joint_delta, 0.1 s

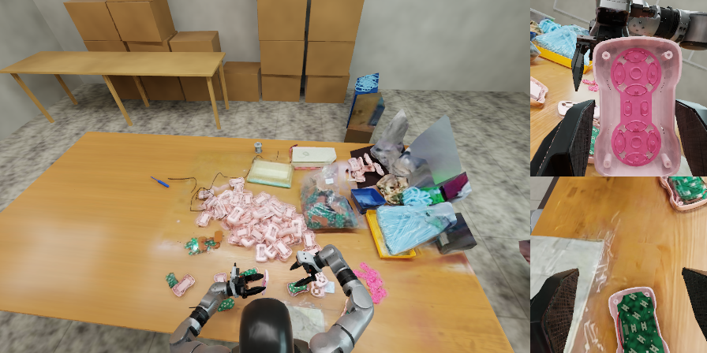R joints -63 -61 57 25 48 7 83, 273 -108 110, -20 80 -56, 97 8 -23, 65. L joints -34 51 -45 5 -74 -5 -60, 252 17 144, 8 -98 18, -93 -1 36, 48. Camera -63 -5 1036, 69 -2 -72, -6 -100 -3

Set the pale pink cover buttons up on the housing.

R471491537505577527501501 L529480507474472486529457
